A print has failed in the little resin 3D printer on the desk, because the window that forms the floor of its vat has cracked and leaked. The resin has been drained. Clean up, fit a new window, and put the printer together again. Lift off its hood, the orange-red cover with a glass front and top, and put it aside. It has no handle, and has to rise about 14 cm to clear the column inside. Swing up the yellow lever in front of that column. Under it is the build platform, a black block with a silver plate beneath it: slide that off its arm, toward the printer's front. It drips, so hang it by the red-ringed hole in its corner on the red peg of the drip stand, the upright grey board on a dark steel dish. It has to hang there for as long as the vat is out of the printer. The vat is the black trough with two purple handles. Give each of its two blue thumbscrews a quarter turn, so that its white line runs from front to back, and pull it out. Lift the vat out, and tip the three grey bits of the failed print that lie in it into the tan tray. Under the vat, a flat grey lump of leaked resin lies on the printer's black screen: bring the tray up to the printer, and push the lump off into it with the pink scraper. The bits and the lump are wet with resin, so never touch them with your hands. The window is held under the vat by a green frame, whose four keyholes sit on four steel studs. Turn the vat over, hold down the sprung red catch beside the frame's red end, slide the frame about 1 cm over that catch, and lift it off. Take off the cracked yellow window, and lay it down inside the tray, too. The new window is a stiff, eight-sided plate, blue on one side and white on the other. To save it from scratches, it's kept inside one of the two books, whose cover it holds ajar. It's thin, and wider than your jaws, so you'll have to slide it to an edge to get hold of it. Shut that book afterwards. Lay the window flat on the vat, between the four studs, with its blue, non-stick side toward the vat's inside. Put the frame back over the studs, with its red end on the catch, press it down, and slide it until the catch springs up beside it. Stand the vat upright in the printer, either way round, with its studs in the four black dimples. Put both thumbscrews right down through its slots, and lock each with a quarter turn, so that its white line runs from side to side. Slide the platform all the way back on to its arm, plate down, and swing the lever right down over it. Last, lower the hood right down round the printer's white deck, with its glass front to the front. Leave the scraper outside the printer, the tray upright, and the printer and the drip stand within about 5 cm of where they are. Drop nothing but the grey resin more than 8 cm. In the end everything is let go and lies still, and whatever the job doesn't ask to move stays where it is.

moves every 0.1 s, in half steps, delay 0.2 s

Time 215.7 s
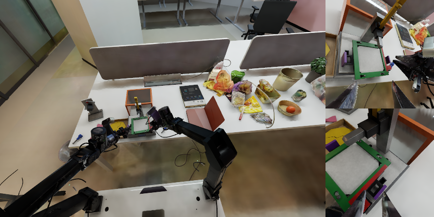C550 R478680369444564553568499573021 L445659344542542580578438491050

R484472495501508512500 L487454491516492473500
R484478495501518510500 L486468503509490485500
R484482493501528510500 L485480511507490492500
R485486491499534510500 L483486513504488496500
R488492493497536508500 L483484513504488496500
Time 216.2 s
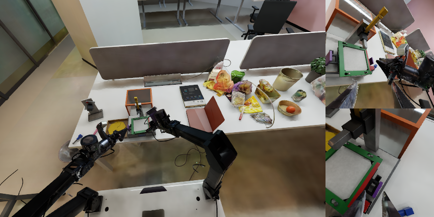C550 R479679369457564564582498557021 L445653339550529582567427485050

R490500495497536508500 L481484515504488496500
R488500495497532508500 L481486515504488496500
R486498497499524510500 L485486511504490498500
R486498497499520510500 L491490507504494498500
R486500497497518508500 L496494504
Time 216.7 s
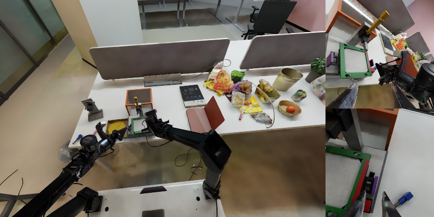C550 R480682368479564574595496530021 L444652340547528584567427486050

R484502495497520508500 L498496502
R484498495497514508500
R484494495499504508500
R484490497499498510500
R482488499499496510500
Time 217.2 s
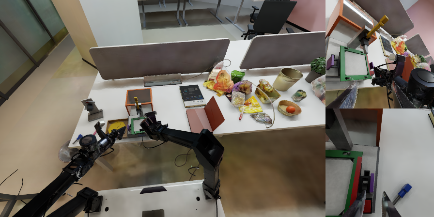C550 R481684368492564576599495514021 L443651341546526585566427486050

R480488497499494510500
R480488497499494508500
R482490497499494508500
R488492499500496506500
R492494499
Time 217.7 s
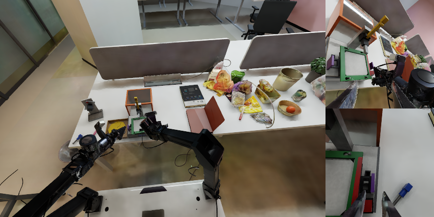C550 R479684368490564576599498515021 L443651341546526585566427486050

R496496500
hold
hold
hold
hold
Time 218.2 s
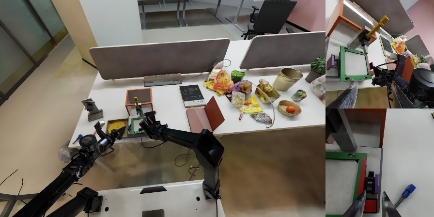C550 R478683368488564576599499516021 L443651341546526585566427486050

R501510512
R503518520
R504526524
R503522516
R501520512
R499520510
R501520512
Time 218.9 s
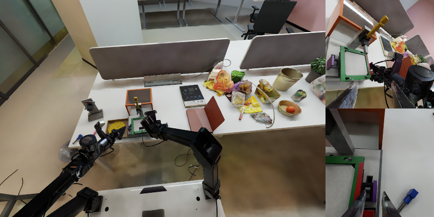C550 R478686371487564576599501516021 L443651341546526585566427486050

R501518512
R499518514
R499518512
R501514508
R502508504
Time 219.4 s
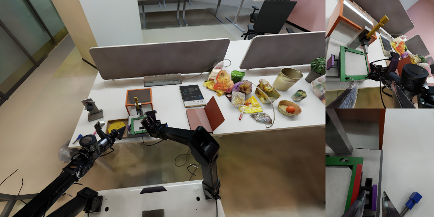C550 R478689374488564576599500516021 L443651341546526585566427486050

R502508502
R502508502
R502508502
R502508502
R500506500
R500506500
R500506498
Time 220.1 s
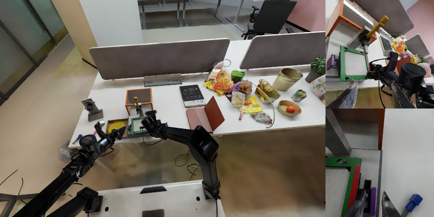C550 R478689375488564576599500516021 L443651341546526585566427486050

R500504498
R500504498
R500504498
R500504498
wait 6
R500502498500498500479 L500500500500500500472
R500502498500498500479 L500500500500500500472
R502496502500500500491 L500500500500500500484
R502496502502500500495
R502496502500500500495
R502496502500502500495
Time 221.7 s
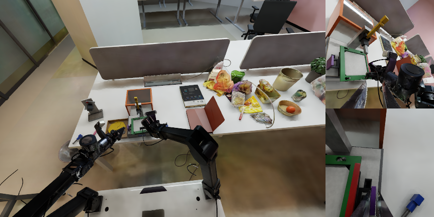C550 R478690374487564575599500517006 L443651341546526585566427486023

hold
R502480502
R502464502502500502495
R500462494
R499458490504502504495
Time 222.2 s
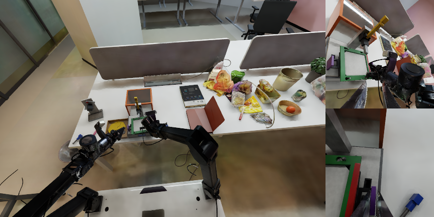C550 R479690373488566574598499517006 L443651341546526585566427486023

R496462466506502506495
R500466444507504509495
R499472456507504509495
R501476456507506511495
R505474448507508513495
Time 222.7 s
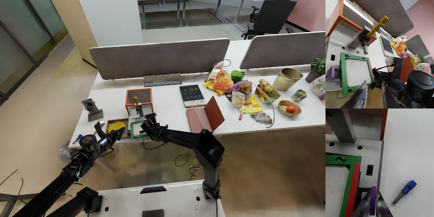C550 R479687363487567573598497520006 L443651341546526585566427486023

R503472454507506513495
R498474474504508526495
R499476490503510538495
R492474499504508534495
R486472507507504522495
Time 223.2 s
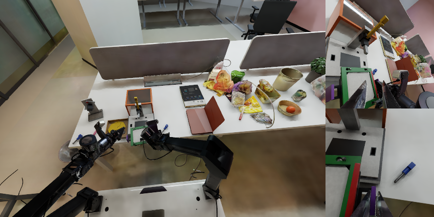C550 R482687352483567572598505518006 L443651341546526585566427486023

R485474511504504530495
R487476511501506542495
R485472513500508554495
R483468513502508558495
R481468513502506558495
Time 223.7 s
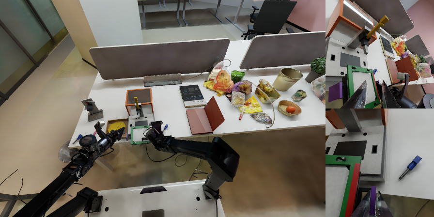C550 R482688352472564571596525515006 L443651341546526585566427486023

R479468513500504558495
R479466513500504558495 L510496501497498484500
R481462513502506558495 L520492501496496468500
R481462513502506560495 L526490502497494458500
R481460513502504560495 L524488502497492454500
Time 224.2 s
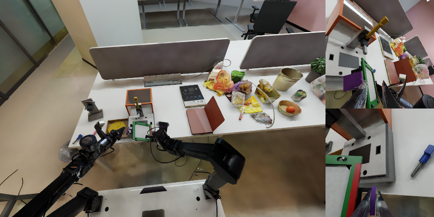C550 R481689352454555570582557509006 L445651341547523585560421488023

R481460513502504560495 L522486501497492454500
R483462511500504558495 L522484503495492454500
R485462511500504558495 L524484504495492454500
R485462511502504558495 L522484503497492454500
R487462509502504558495 L522486501497492452500
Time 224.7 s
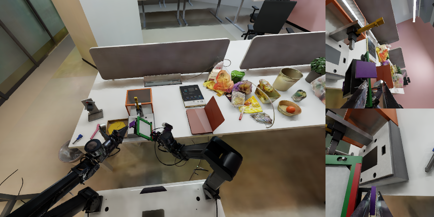C550 R479688353440538570556583503006 L451649341548509587530405494023

R487458509502504558495 L522484501497492452500
R489456507505502542495 L520484501497494456500
R493458508508500527495 L514486503499494462500
R496462506509500515495 L512490501498496468500
R496470504507500511495 L512490501498496470500
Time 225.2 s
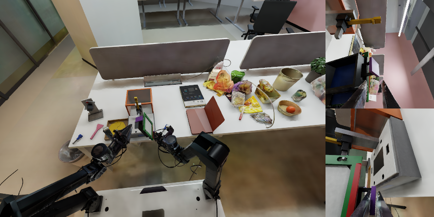C550 R478687354433522571531595499006 L456646342544496590497400497023

R496472504505500510495 L514490501498496472500
R496472504505500510495 L514492501496496472500
R496476504505500508495 L508496501497496480500
R498482504506500504495 L504496500499498488500
R498488502
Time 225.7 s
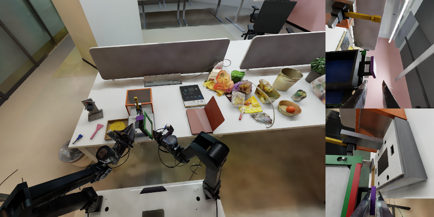C550 R478685354433519571527596500006 L459645342539490592477403499023

R498494502
hold
hold
hold
hold
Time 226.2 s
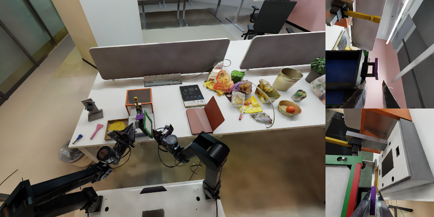C550 R478684354432517572526596502006 L459645342538489592475403499023

hold
L507496518
L514494533
L510494527
L511492523
L511492523
L511492521
L507494513
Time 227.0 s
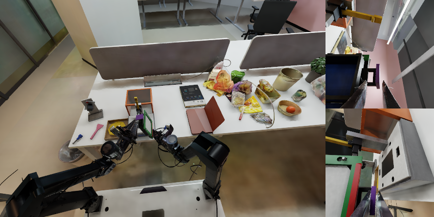C550 R478684354432517572526596502006 L461644349538490592475403499023

L505494510
L505494512
L507494514
L507494514
L505494514
